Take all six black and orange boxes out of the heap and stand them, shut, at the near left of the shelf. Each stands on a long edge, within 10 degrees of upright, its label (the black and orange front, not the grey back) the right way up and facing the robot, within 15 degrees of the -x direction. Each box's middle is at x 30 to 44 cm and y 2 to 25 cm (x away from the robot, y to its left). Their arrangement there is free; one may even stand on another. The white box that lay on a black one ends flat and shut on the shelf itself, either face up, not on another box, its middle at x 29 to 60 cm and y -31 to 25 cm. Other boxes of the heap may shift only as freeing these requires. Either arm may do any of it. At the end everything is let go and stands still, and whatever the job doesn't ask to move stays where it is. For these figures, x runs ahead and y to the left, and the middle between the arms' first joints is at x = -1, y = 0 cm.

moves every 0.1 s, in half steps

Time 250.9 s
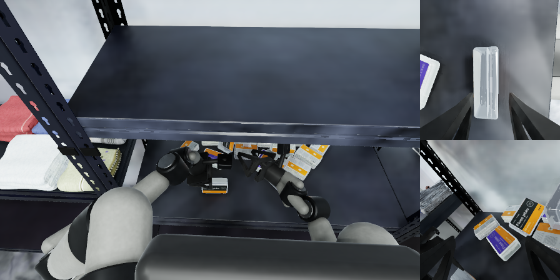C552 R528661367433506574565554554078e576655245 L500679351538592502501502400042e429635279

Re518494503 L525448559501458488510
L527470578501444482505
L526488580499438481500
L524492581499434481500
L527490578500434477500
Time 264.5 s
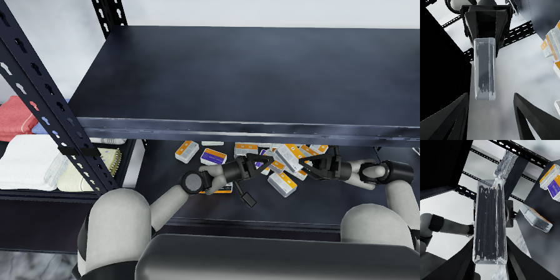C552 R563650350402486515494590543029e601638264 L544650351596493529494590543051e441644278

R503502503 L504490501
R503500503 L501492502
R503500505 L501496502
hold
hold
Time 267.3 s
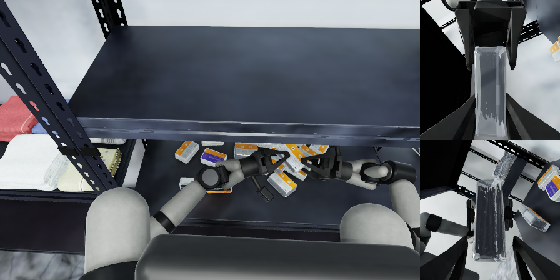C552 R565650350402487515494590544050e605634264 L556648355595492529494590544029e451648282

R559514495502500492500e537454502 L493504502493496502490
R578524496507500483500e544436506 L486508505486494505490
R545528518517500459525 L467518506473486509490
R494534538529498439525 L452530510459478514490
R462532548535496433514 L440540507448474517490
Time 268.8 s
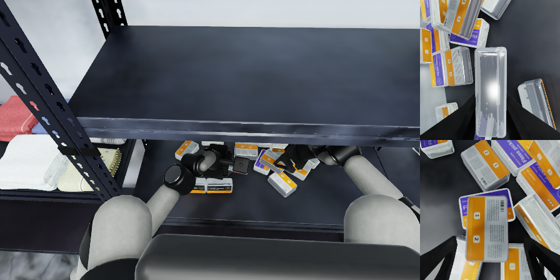C552 R560676372452581535562502578075e608624274 L517672360553579532479548415029e440648269

R502494509 L438516521443470518490e493468573
R499496504 L431534518445472520490
L435540511446474516490
L446550508469484508490e480468534
L460552510493496502490e471474509
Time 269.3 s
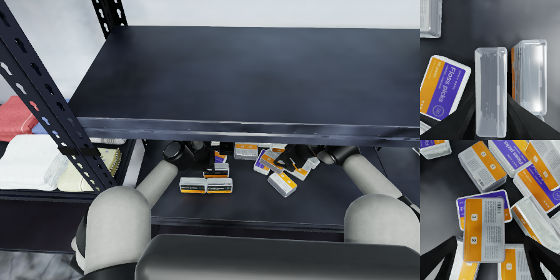C552 R560676373454581536563500578075e608624274 L501682363539592503498504400029e439641283

L469544506
L483534502
L496514501
L496508499e493492504
L496504501e491490504
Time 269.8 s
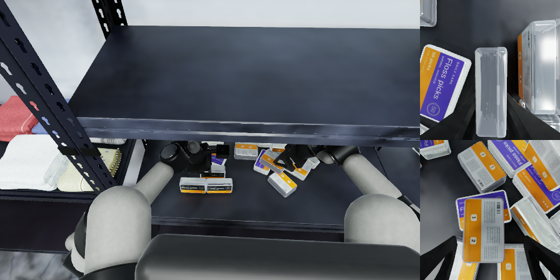C552 R560676373454581537563500578075e608624274 L499686364539592503498505400029e437639283

L494506498
L492508498
L492508498
L492506500
L492506500
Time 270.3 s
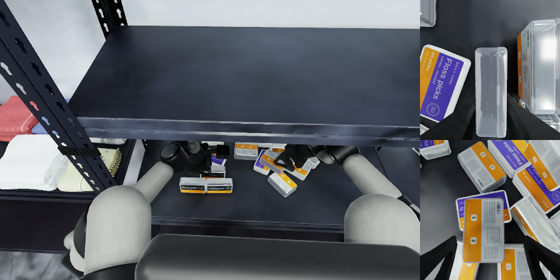C552 R560676373454581537563500578075e608624274 L499686364538592503497505400029e436639284

L494504500
hold
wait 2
R495508495 L498502499500498500514
R492514490 L498502499500498500513
R491530487 L498502499500500500512
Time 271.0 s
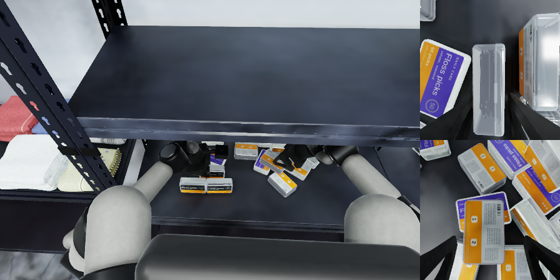C552 R559676373455581538563498578075e607625274 L497687364537593503498504400039e435638284

R493548488 L504498499e491486510
R492550490 L510484501e489480516
R500544494 L512470501
R503532497 L527436507
R501526498 L543412501
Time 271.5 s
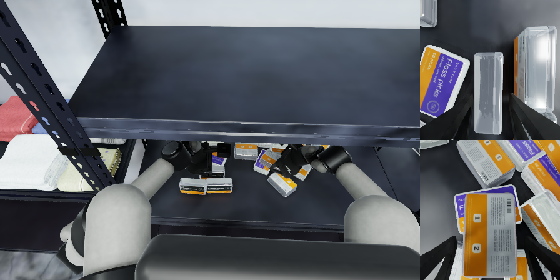C552 R558683372455581537562499578075e606627273 L499684363537593502500503400040e434636286

R501518496498500501460 L545424494518526501512e481458526
R499512496498500501460 L541450488536546506512e465456507
R499508496499500502460 L532478475542556507506
R501508496499500502460 L523488475544558508500
R501494496499500502460 L524492473544558508500
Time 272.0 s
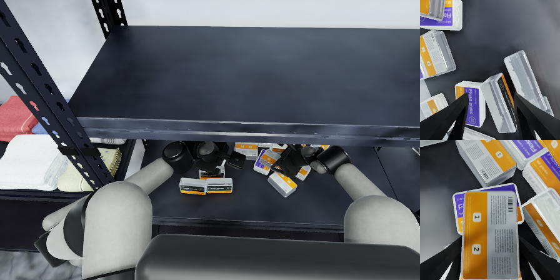C552 R558685372455581537562499578056e606627273 L509672360536592517457532416051e427627287

R499480496499500502460 L527494468542558507500
R498454493504492499490 L529492469540556505500
R498428493512484495490 L528488472542558505500
R494452484525466490490 L530488473544558506500e479458507
R485480479537450485490 L531488471542558507500e485460510
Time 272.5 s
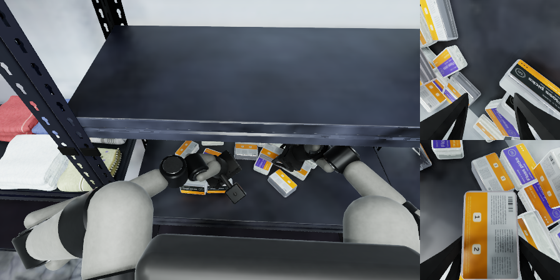C552 R556673372452577542548483586056e610622270 L517672351543585529422551465051e422620285

R486506467538446481490 L526482480544558508500
R488512461534446482490 L525482484544556506500
R483506464536444483490 L528490472542558507500
R484504469538444481490 L529490471542558507500
R488504470538446481490 L530486473542558505500e500478515
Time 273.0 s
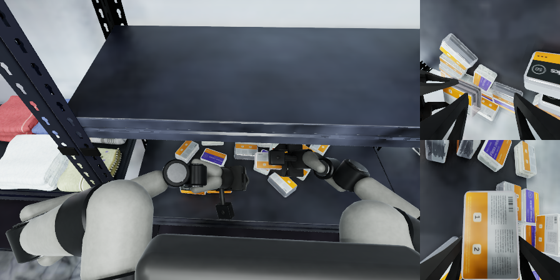C552 R550672364442570542497446584056e615617264 L524670345555576536416547529051e421616286

R491506473540448482490 L530486473542558505500e504476518
R491504473540448482490 L525486478538552506500
R490502477540448484490 L521488483532546505500
R489498478540448484490 L519490482522534504500
R485496479542448484490 L518490488514522502500
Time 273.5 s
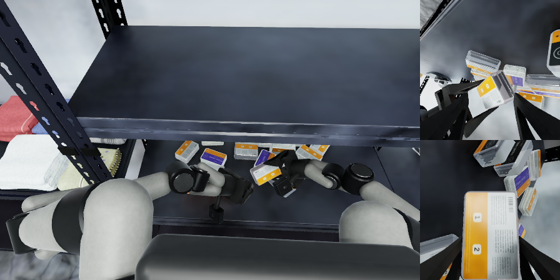C552 R546674357433565536453426547056e614618264 L528669340564569534433528569051e421613289

R482490481543446485490 L514490493506510500500
R486490484543448485490 L509492496e503478513
R486490484542448484490 L507494496e502474515
R482490483542448484490 L503490503
R485490486537454487490 L503492503
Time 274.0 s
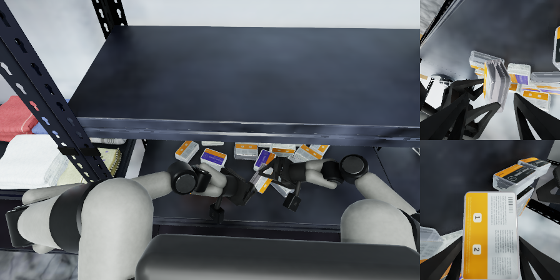C552 R543673351428564527432427490056e611624267 L529669339565569533435526572051e422610291

R485490488532460490490 L504494501
R486488490522470494490 L504496499
R491490494514480495490 L502496499e502482509
R497494497507490498490 Le502482509
R497496497
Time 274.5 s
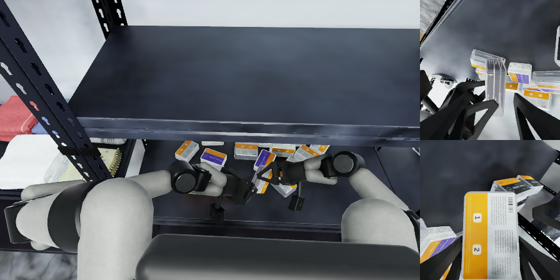C552 R541672350426563523433434467056e609626268 L530668339565569533436527572051e422609291

R499498498
hold
hold
hold
hold
hold
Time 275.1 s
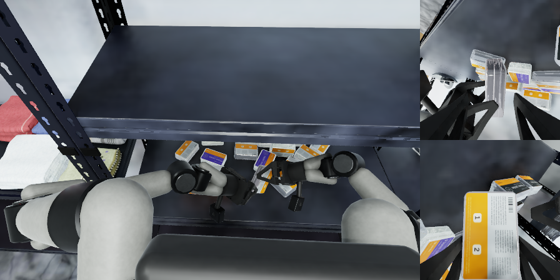C552 R541672350426563523433434466056e609626268 L530668339565568533436527572051e422609292

hold
L508510508
L516520519502502501500
L529528522
L538532521
L536528514
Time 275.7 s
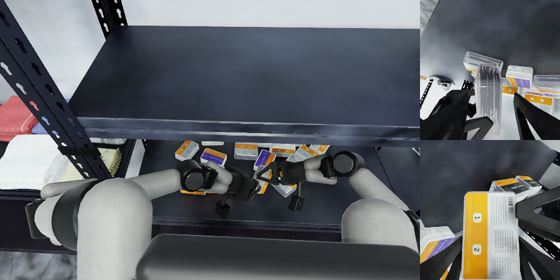C552 R541672350426563523433434466056e609626268 L534673344565568533436526572051e427613295

L529524508e526516518
L515512504500502500460e515504512
L506502500500502500460
L505494504502500501464
L505494504502500501472
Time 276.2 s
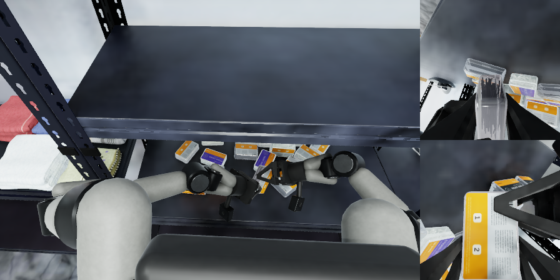C552 R541672350426563523433434466056e609626268 L537677344565569532436527572029e430616297

L505492505502500499472
L505492504502500499472
R499500502500500500524 L505494505
R498500499500500500524 L503496503
R500500500501500498521 L503496503
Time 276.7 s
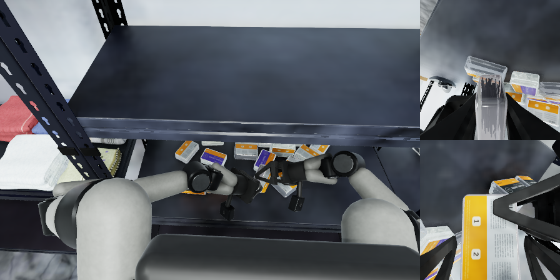C552 R541671350426563523433434466077e609625268 L537677344566569532436527572029e430616297

hold
hold
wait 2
R511494499
R520484495
R544464489496504501500e524474482 L494498498496494501490
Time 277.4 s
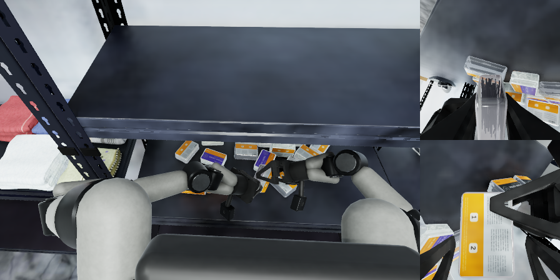C552 R543668349426563523433434466078e611623268 L537677345565569533436527572029e430616296

R564448486494508500500e532458473 L490496499494488500490
R539482509476528498492 L481490495486472498490
R502518532459544497492 L469492494478460498490
R483524549454552500495 L461490490472448497490
R490512566459556497500 L455488492469440498490
